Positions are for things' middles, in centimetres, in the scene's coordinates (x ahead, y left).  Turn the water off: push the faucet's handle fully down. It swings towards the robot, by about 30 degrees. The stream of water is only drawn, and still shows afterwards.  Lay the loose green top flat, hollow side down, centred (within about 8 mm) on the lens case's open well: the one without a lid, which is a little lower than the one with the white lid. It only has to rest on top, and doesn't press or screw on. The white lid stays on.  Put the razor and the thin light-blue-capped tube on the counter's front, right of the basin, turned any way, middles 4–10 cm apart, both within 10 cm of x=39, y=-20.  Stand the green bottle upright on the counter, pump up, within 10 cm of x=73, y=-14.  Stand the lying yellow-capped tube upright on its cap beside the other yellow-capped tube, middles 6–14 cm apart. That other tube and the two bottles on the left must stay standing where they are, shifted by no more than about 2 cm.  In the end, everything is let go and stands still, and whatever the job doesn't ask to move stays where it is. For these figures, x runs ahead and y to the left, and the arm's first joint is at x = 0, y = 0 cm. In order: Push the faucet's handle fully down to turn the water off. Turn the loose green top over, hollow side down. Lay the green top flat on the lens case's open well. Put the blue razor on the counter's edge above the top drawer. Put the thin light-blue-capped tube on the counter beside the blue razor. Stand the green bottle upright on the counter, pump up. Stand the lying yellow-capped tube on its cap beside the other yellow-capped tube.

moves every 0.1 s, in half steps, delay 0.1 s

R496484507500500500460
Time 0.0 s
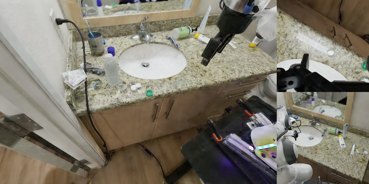C552 R566575346503600508428508431088e658480271

R493466516501502501460
R482464543503504503460
R472468567503506503460
R471478580501508501460
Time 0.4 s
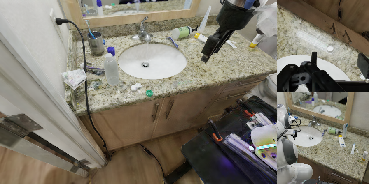C552 R564572348501600509427507432061e657479272

R466490594503508500460
R458496603504508501460
R452500609506508503464
R463502583504506501474
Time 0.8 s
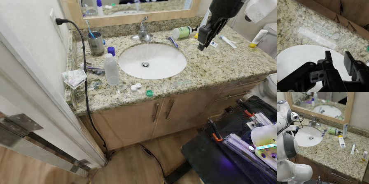C552 R560569359500599511425507435021e651477277

R463502583504508501484
R462498587506508503494
R456496599507510504500
R454496605507510504500
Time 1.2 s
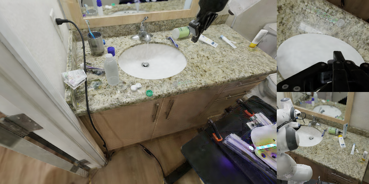C552 R555570370499599512423507437000e644475285

R452498609507512504500
R451500610507512504500
R462502585506510503500
R462502585506510503500
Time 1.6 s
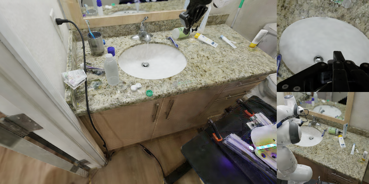C552 R550569383497599514420506440000e637475294

R460500589507510504500
R456498599507510504500
R454498608509510505500
R451500610509512505500
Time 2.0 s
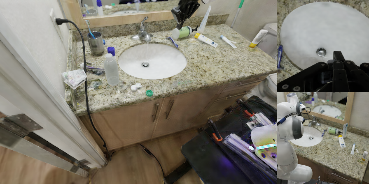C552 R545570393496599516418506443000e632475303

R450502612507512507500
R463502583504510504500
R463502586506510503500
R462500590507510504500
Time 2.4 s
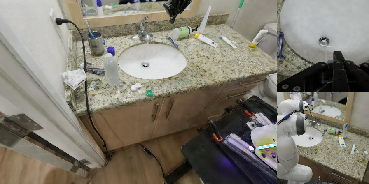C552 R539570405493598518416504446000e626478312

R456500599509510505500
R466500580507508504500
R464502585507510504500
R462502590507510504500
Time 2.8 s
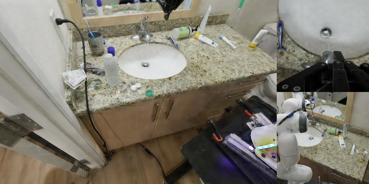C552 R534571416492598520414504449000e622481320

R458500600509512505500
R454502608509512505500
R452504612509512505500
R451506613509512505500
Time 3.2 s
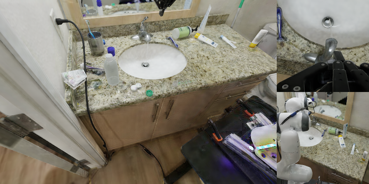C552 R529571427491597523412502453000e617485328

R463504586506508503500
R462504585507508501500
R462502587507510501500
R460498592507512501500
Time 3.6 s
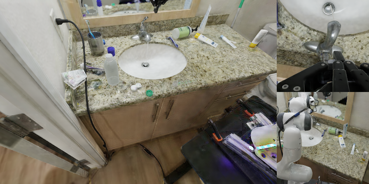C552 R524573439488596525411501455000e612492336

R470500573506510500500
R474502569504510498500
R475502562504508498500
R478498559504508498500
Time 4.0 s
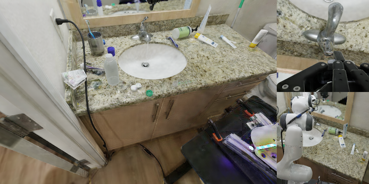C552 R519574449487595528409500458000e608499342

R480498553504508498500
R484498546504508498500
R488498539503508497500
R492500531503508497500
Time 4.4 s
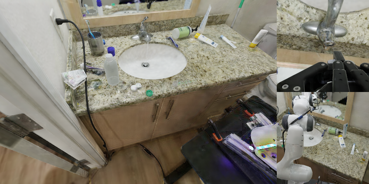C552 R516574455486595529409499460000e605505347

R495502528503508497500
R496506524503508497500
R498506523504506496500
R501506520504506496500
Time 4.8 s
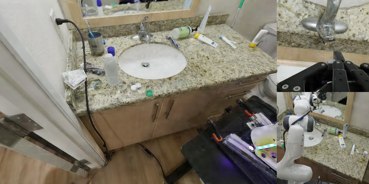C552 R514576458485594529408498461000e603508349

R502500516504506496500
R503496511503506497500
R506494508503504497500
R506492508501504496500
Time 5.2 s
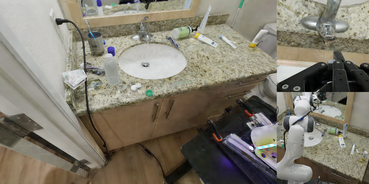C552 R513577460486594530408498462000e602510350

R507494507501504496500
R507494507501504496500
R509496505501504496500
R507496504501504496500
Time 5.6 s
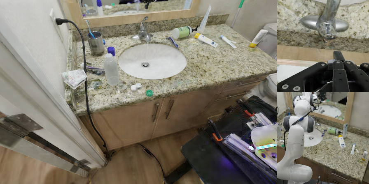C552 R513577460485594530408498462000e602510350

R507494504501504496500
R507494504501504496500
R507494504501504496500
R507496504501504496500
R507496504501504496500
R507496504501504496500
R507496504
R507496504
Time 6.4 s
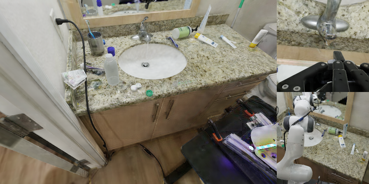C552 R513576460486594530408498462000e602511350

R506498503
R506498503
R503498503
R503498503
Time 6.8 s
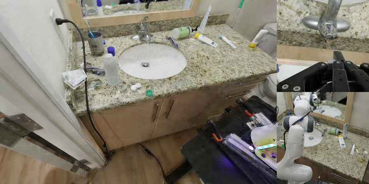C552 R514576460487594530407499463000e602511350

R503498503
R503498503
R503498503
hold
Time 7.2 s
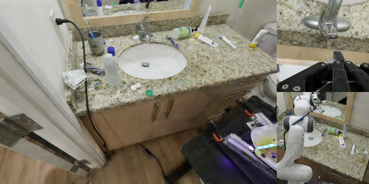C552 R514576460487594531407499463000e601511350

hold
hold
R500516514
R498532526
R496550540
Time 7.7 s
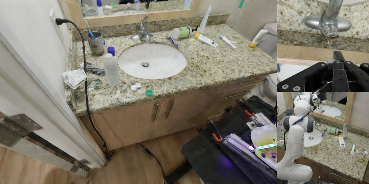C552 R514577461488594531407500463000e601512350

R492562550
R490562543
R491558533
R495546511
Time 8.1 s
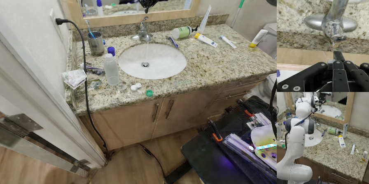C552 R514586466489595530406500465000e599519354

R498534496
R502522480504496501500
R508516469503496503500
R516520454
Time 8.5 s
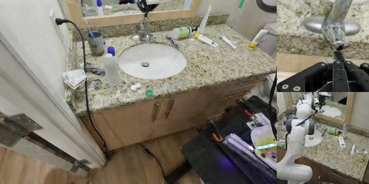C552 R513591467489594531407501464000e598522355

R522524444
R525532438
R525538438
R524546446
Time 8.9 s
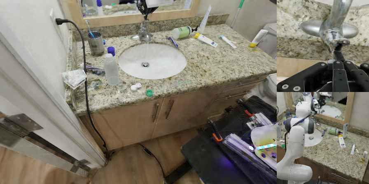C552 R513593463488594532407500463000e599517353

R524548454
R521540463
R520540470
R518536475
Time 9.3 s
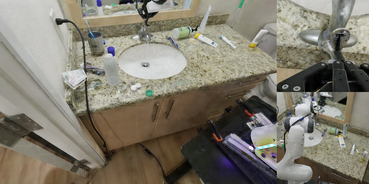C552 R514597459488594531407500463000e600514351

R518536478
R518536478
R518542478
R518548478
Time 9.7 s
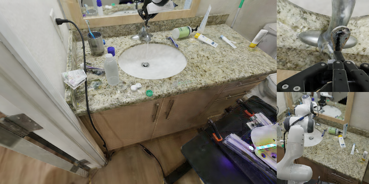C552 R514597459487594532407500463000e600513351

R518554475
R518556475
R518556475
R518556475
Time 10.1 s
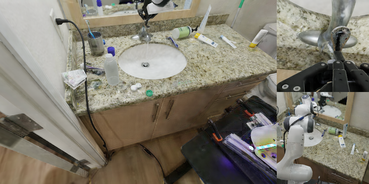C552 R514597459487594532407500463000e601513351

R518556475
R518556475
R518556475
R518556475
R518556475
R518556475
R511508486497500497540
R504460493497500497540
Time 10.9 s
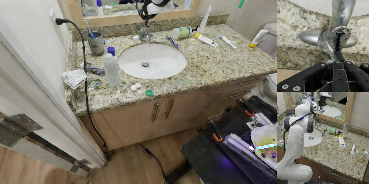C552 R514597459487594533407500463001e601513351

R507436466496502499540
R505410439496504499536
R507422411494506500527
R512444388493506499517
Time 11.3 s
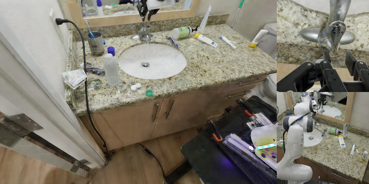C552 R514590457488594532407501464036e601510349

R520470376493506499508
R527488372491508497500
R530492372493508499500
R532492376493508499500
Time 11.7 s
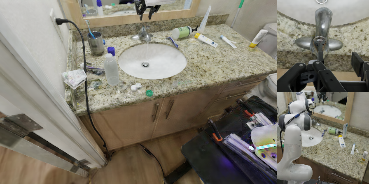C552 R512585443490595530405500467048e603501341

R530490377496508499500
R530488377497508500500
R529490379497506500500
R529490379499506501500
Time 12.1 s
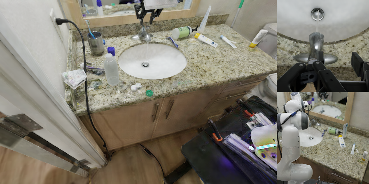C552 R513584428492596527404500472048e606494334

R527490380499506501500
R526492382499506501500
R523492382499506501500
R523494382497506503500
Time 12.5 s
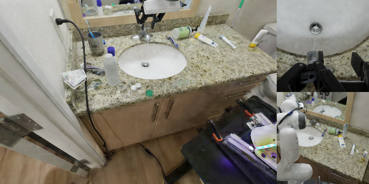C552 R514583412494597525403501475048e609488326

R523494382497506503500
R523496382497506503500
R523496382499506501500
R525496383499506501500
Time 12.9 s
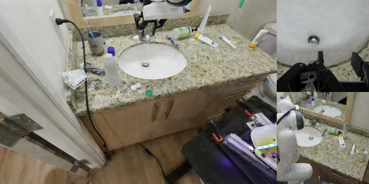C552 R514583398495597524402500479048e612484319

R525498383499506501500
R526498385497508500500
R528498386497508500500
R529498385497508500500
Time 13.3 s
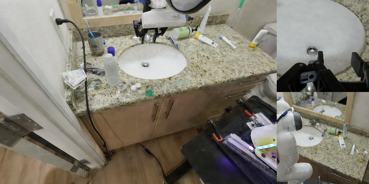C552 R514583382496597522402500483048e616481313

R529498385496506499500
R529500385496506499500
R529502385496508499500
R529506385494508500500
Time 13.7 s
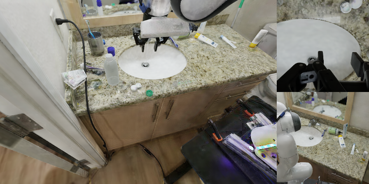C552 R514583368497598521401500486048e619479308

R528508389494508500500
R527506416494506500500
R526516428494506500500
R525524438493508502500
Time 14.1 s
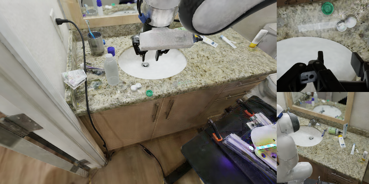C552 R515584355498598521401501489048e621478304

R524530443493508502500
R520530447493506502500
R515526451493504502500
R513524463494504503500
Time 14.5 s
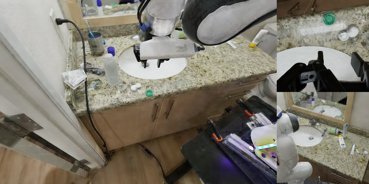C552 R516588349501598520400502492048e622477303

R510524471493504504500
R508526477495502506500
R505526480495502506500
R501530482495502506500
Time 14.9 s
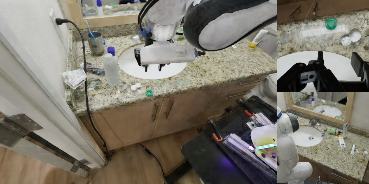C552 R518590347502598519400503493048e621477303

R499526483495502506500
R498522484495500506500
R498516484496500507500
R500512486496500507500
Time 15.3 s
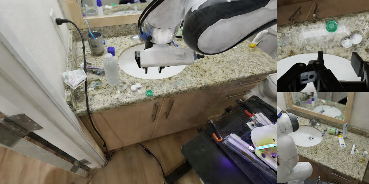C552 R518592347502598518400503494048e621478303

R500512486496500507500
R502512486497500506500
R502512486496500504500
R502510486496500504500
R501510487497500506500
R501510487497500506500
R501510487497500506500
R501510487497500506500
R501510487496500504500
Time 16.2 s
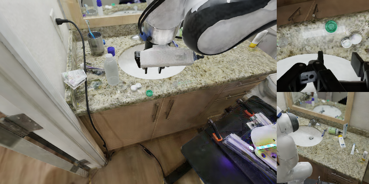C552 R518592347501598518400503494048e621478303

R502510486496500504500
R502506489
R503502491
R501500493
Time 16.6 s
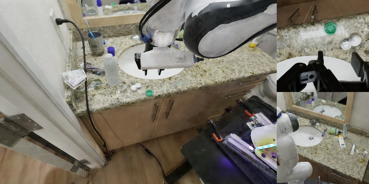C552 R518593346501598518400502494048e621478303

R501500493
R501500493
R501500493
R501500493
R503500494
R504498498
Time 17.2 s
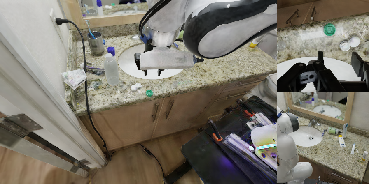C552 R517594345500599517400501494048e621478303

R506498500
R504496501
R503494500
R503494500
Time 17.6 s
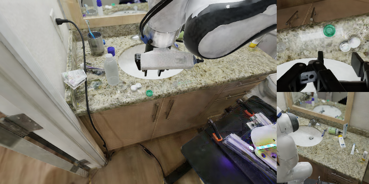C552 R517594345499599516400500495048e621478303

R503494500
R504502501508500500506
R503510503517502499506
R504524507530506498505
R505536510541508497500
R500546508548510499500
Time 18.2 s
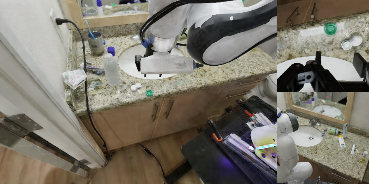C552 R518595346500597524400501497054e620478303

R496554507551512498500
R492558509554512498500
R490558513554512498500
R491554519555514497500
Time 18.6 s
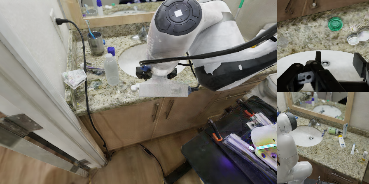C552 R519603345503588547400502502054e616479304

R488550522556516495500
R484544523558516497500
R475542523558514497500
R472546523551512498500
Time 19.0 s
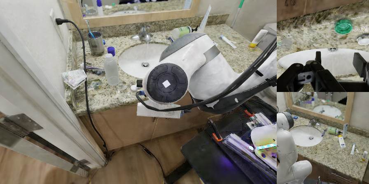C552 R522611346509574566401503510054e606483305

R471548522541508500500
R471536525531506502500
R473526526524504501500
R475516526518502501500
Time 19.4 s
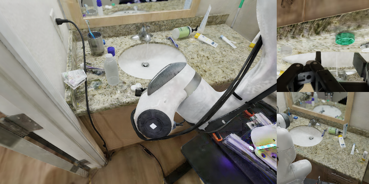C552 R522619346513563576401502515054e596490306

R475512523516500501500
R477512522514498502500
R478506520513498501500
R479506519513498501500
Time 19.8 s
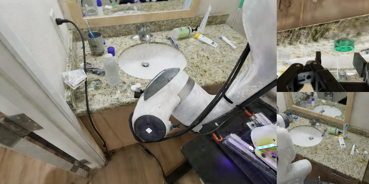C552 R521622346513562577401502516054e592492306

R479508519513498501500
R479506519513498501500
R479510519513498501500
R479512519513498501500
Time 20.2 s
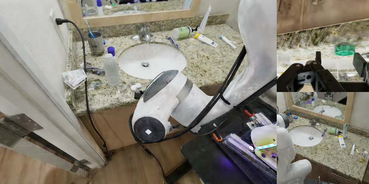C552 R521624346514562577401502516054e591493307

R478508518513498501500
R478504518513498501500
R477498519513498501500
R478496520513498501500
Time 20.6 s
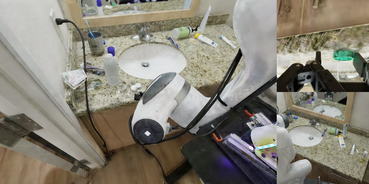C552 R521626346514562577401502516054e590494307

R479494519513498501500
R479494519513498501500
R479494519513496501500
R481494518513496501500
R481494518513498501500
R478494520513498501500
R474492525513498501500
R474492525513498501500
R477494525513498501500
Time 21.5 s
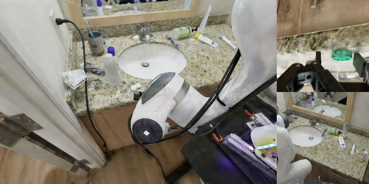C552 R520626347514562577401502516054e590495307

R479494522513496501500
R481494520513496501500
R479494519513496501500
R481496518513498501500
